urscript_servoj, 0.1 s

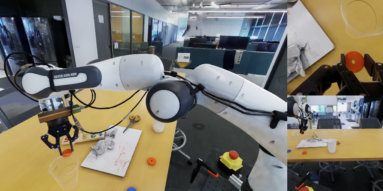R joints 18 67 14 -36 2 83 34, 622 336 87, -43 9 -90, 16 99 2, 37. Camera 115 451 547, 59 -68 -42, -74 -67 3
servoj([0.3109, 1.1754, 0.2406, -0.6356, 0.0336, 1.4445, 0.5917])
rq_move(148)

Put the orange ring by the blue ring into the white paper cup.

servoj([0.2294, 0.9006, 0.2378, -1.0895, 0.0123, 1.6134, 0.4901])
rq_move(255)
